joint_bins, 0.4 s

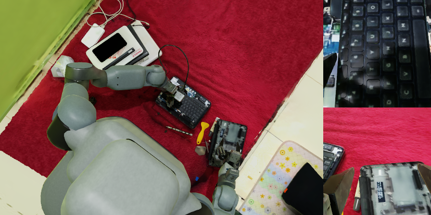R joints -122 48 40 115 28 -5 -6, 276 -314 196, 73 23 -65, 32 -95 3, 73. L joints 46 -59 31 -75 2 10 39, 307 -12 19, 1 -61 -79, -100 -1 0, 99. Camera 172 27 1384, 3 2 -100, 60 -80 0

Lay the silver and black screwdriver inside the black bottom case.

144 82 101 140 93 85 115 151 127 156 118 80 118 154 141 255
